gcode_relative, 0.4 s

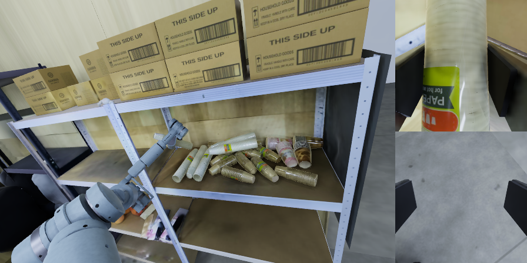R 564 -420 -286, 57 -2 -82, 0 -100 3, 88. L 522 987 134, 20 73 -65, -64 -40 -65, 46. Base. Head 54 32. Camera 145 33 613, 47 78 -41, 77 -59 -24

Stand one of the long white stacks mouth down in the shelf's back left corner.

T1 G91 G1 X-0.1 Y-0.3 Z0.0 A0.0 B0.0 C0.0 S86.8
T2 G91 G1 X23.2 Y18.8 Z21.8 A8.8 B19.4 C-19.1 S43.3
